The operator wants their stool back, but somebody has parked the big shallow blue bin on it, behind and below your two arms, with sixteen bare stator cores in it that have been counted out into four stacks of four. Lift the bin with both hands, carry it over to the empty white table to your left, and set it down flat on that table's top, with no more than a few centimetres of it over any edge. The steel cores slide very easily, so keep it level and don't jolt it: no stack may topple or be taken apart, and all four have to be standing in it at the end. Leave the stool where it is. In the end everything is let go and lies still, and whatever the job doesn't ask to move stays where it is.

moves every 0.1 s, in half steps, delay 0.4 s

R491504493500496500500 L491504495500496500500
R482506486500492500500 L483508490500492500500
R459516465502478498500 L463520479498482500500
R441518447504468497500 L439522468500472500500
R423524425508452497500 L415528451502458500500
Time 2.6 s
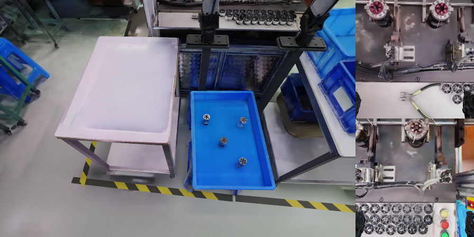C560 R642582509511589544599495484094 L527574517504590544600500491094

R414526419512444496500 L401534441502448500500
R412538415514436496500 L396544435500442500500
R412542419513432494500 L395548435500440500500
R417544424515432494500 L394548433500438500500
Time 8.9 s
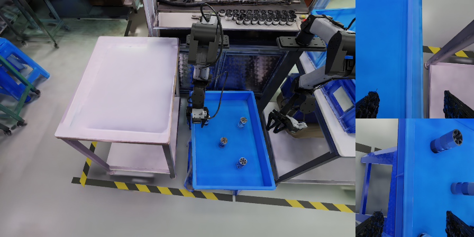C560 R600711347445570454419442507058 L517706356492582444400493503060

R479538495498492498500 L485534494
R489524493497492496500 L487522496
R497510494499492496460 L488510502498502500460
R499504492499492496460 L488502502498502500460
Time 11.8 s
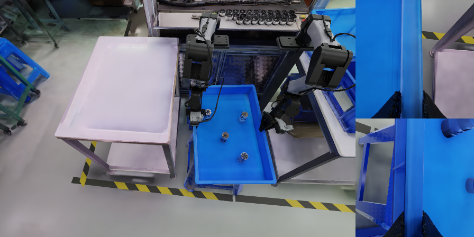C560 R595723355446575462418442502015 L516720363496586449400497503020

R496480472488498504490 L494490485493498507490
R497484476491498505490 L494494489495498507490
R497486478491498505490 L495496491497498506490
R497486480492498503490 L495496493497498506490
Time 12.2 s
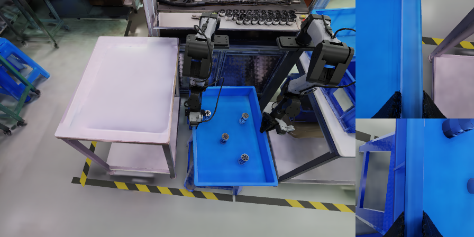C560 R594720351447574459418444505015 L516717360495584446400497504020

R496488482494498503490 L496498497
R494492487 L496502499
R496492488 L496502501
R496494488 L496504503
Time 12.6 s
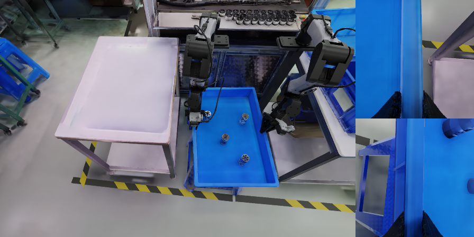C560 R594720350447573457418443506015 L515716359495583444400496504020

R497494490 L497504504
R497494492 L497504504
R497494494 L497504504
R499494494 L497504506
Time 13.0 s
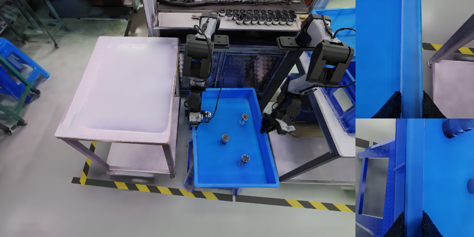C560 R593719349447572456418443507015 L515716358495582443400496504020

R499494494 L497504506
R499488496 L499498508
R500482500 L499492510504500503490
R501464504502498502490 L500472516506500501490
R501448510 L500454518508500501490
R501422508506500501490 L500428518510502501490
R501410506506500503490 L500414514512502500490
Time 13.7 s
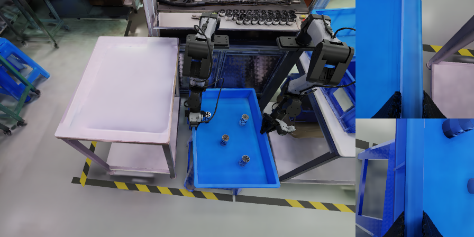C560 R593719349447572456418443507015 L515715357494581442400495504020

R501394504508500503490 L500400514514502500490
R501388506510500503490 L500392516516502498490
R501384508512500502490 L503394520518502498490
R501386510514500500490 L503396524520502497490
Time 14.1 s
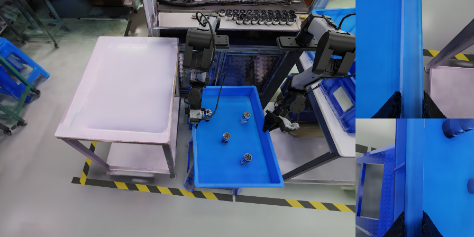C560 R593708347446571454418443508015 L515705356493580440400494503020

R496390513514500500490 L496400527520502495490
R488396516516500502490 L488402530522502495490
R466398515514500502490 L468404529520502495490
R449398509514498502490 L449406525520502495490
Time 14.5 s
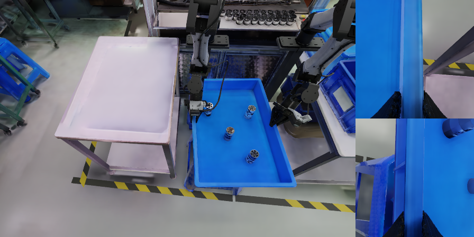C560 R592685343446569452418443510015 L514681351492577437400493503021

R424418508514496502490 L426426522517500494490
R407430498510498501490 L409434516513498492490
R389466497508498501490 L391466515511498490490
R379492498508496499490 L379490516509498489490
